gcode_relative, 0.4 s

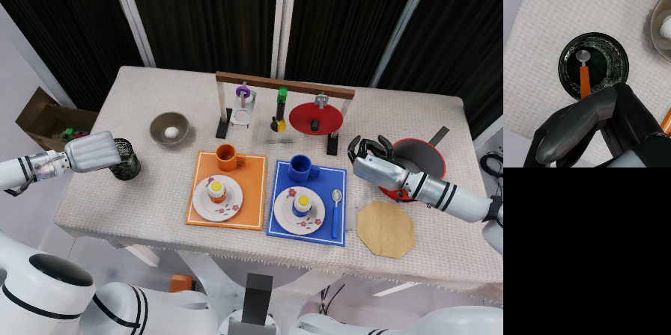R 453 -210 208, 90 -3 -43, -5 98 -19, 38, tips -24 98 118, -41 128 136, -37 79 86, -44 88 62, -63 86 55. L 349 414 104, 17 2 -98, 47 -88 7, 10, tips 3 96 108, 24 109 137, 24 83 82, 40 84 70, 57 81 61. Camera 5 1 834, 47 7 -88, 15 -99 0

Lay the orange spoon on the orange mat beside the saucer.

T1 G91 G1 X0.0 Y0.0 Z0.0 A0.0 B0.0 C0.0 S44.9
T2 G91 G1 X-0.7 Y-2.5 Z9.8 A0.0 B0.2 C0.0 S0.0
